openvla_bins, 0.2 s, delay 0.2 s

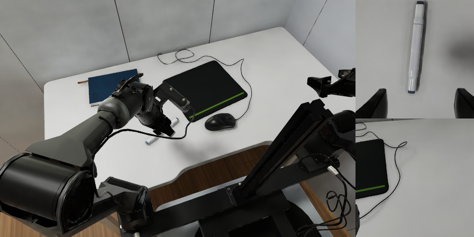R 423 -116 645, -27 -37 89, 95 -23 19, 100. L -67 11 690, 9 27 96, 75 61 -24, 56. Camera 714, -1 -57 -82

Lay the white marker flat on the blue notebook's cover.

128 128 128 128 128 128 255 127 128 127 128 127 128 141
